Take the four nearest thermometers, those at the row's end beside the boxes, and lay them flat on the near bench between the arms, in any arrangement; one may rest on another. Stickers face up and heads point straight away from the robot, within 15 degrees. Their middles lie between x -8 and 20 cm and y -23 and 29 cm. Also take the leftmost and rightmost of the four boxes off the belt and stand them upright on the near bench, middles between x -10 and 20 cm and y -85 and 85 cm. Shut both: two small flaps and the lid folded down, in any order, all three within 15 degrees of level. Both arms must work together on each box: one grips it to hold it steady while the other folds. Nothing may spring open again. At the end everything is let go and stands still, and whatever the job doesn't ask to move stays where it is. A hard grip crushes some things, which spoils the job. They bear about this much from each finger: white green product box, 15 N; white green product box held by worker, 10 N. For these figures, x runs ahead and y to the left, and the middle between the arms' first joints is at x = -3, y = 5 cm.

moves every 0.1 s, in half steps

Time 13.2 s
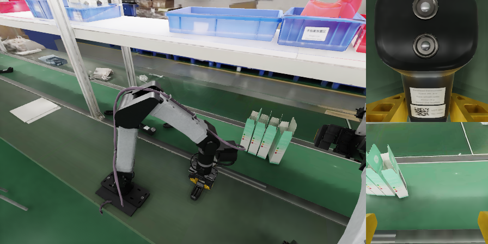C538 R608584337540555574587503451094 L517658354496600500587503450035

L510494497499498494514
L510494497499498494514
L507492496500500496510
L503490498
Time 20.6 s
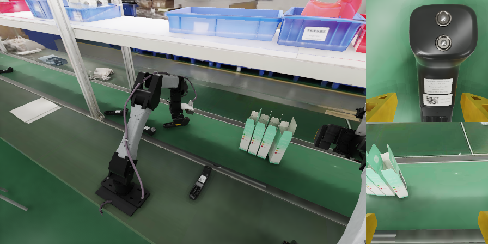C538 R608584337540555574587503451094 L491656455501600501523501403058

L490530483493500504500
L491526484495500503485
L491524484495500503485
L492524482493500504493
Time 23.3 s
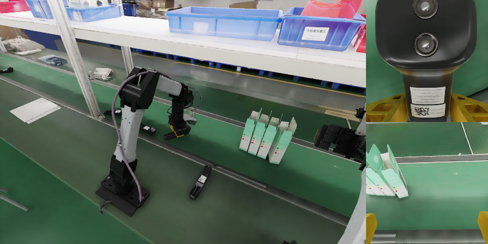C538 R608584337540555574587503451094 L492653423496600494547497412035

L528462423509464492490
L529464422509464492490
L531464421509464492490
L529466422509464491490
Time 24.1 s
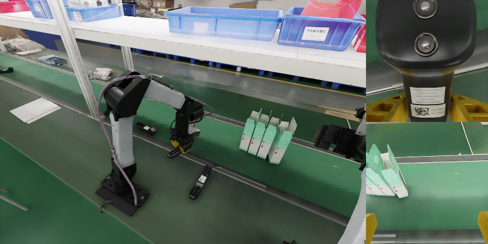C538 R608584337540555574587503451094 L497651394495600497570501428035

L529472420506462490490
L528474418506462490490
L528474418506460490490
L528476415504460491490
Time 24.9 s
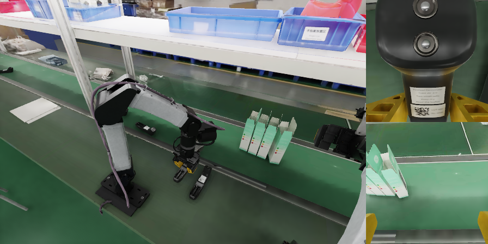C538 R608584337540555574587503451094 L502651367495600499584504446035

L518494462501486490490
L514504476501490490490
L512506484500492491490
L510504485498496492490
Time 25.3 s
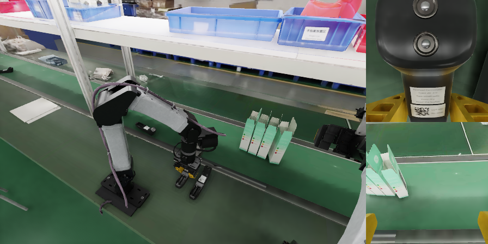C538 R608584337540555574587503451094 L503654364497600500586503450035

L510504485497498495490
L508506486
L508508486
L507510487
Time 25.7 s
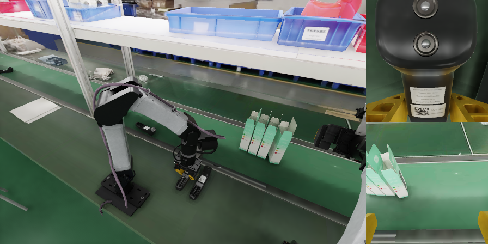C538 R608584337540555574587503451094 L503656364498600500587502450035

L507506487
L508500489
L509494491
L509492491
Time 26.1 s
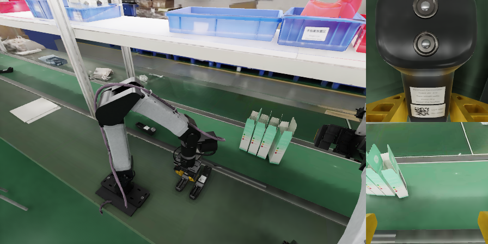C538 R608584337540555574587503451094 L503658363497600500587502450035

L509492491
L509492491
L509492492
L509492495
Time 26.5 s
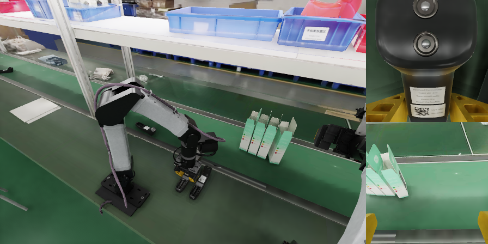C538 R608584337540555574587503451094 L503658362497600500587502450035

L508492498
L508492498
L508494498
L508494498
L506494499
L507494501
L507494501
L507494501
L507494501
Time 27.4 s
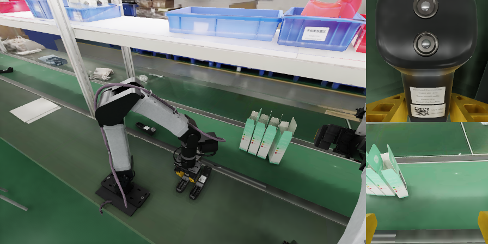C538 R608584337540555574587503451094 L504658362498600499587501450035

L506494503
L503496505
L500498504
L500498504
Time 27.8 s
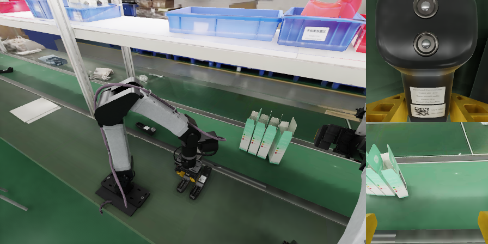C538 R608584337540555574587503451094 L504657362499600498587500450035

L500500504
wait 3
L498502501502500499514
L498502501502500499514
L497502502500500500510
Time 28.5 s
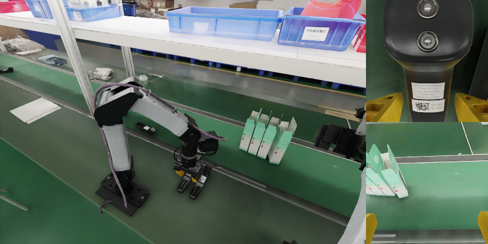C538 R608584337540555574587503451094 L505657362500600498587500450047

L497502502
L497502502
L496502500
L496462500
L497422502
L491408521503510498500
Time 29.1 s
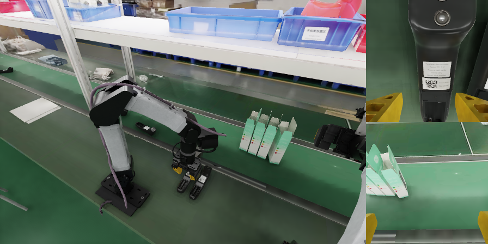C538 R608584337540555574587503451094 L503650361498600498586501449048

L491416542505520493500
L468454561504532500500
L457482570506542503500
L462496558505542504500
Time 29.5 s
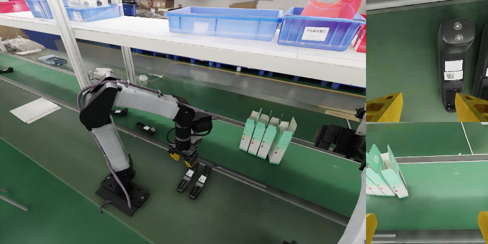C538 R608584337540555574587503451094 L499641371501600501580500440048

L453500556504546507506
L444506559503548510506
L443510550503542510500
L438514549501546511500
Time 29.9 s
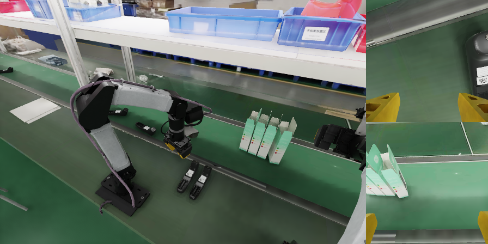C538 R608584337540555574587503451094 L493640381501600504568502427053

L434516551501548513500
L440516545500544512500
L441516547500548512505
L440514552501550511505
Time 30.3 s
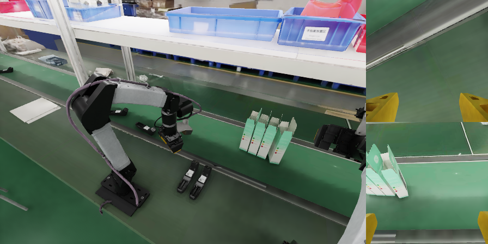C538 R608584337540555574587503451094 L485640391499600506553505415057

L446514546500544509500
L445514545500546509500
L444516547499550510500
L449516540499544510500
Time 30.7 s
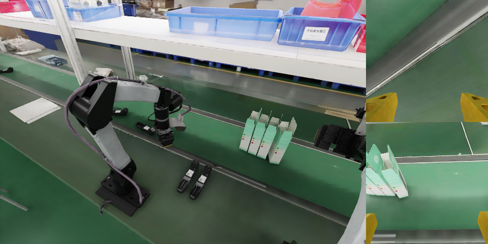C538 R608584337540555574587503451094 L478640400499600509539509408058

L448516543497548511505
L448518550496548509505
L455518546496544509500
L458514551498546508500
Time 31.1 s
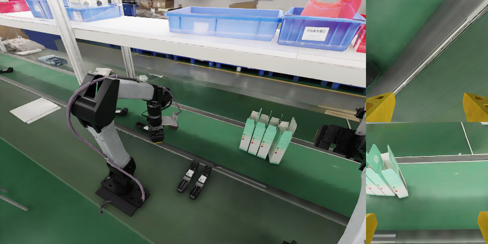C538 R608584337540555574587503451094 L469641408497599511520512403062

L459508562498548505500
L464506559500544504500
L464508559499546503506
L461508561497548504506
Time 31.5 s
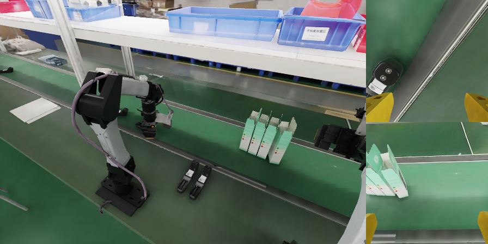C538 R608584337540555574587503451094 L461642419496599514498514401066

L468508557498542501500
L470508558498546501500
L471508555497544499500
L471510555497542499500
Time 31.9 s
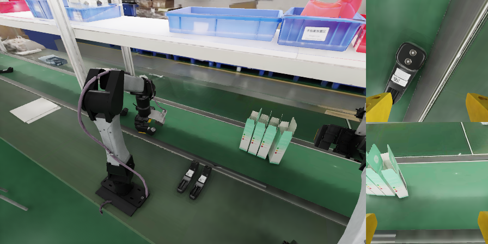C538 R608584337540555574587503451094 L454642428496599516480515403068

L486510536496532497500
L492510530496528497505
L494510531497524495505
L491510533497522495500
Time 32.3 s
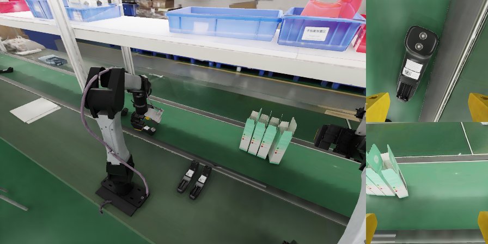C538 R608584337540555574587503451094 L450642433496599517467515407072

L492512527497518495500
L497512523497516495500
L497512520497514495500
L497512520497512495500
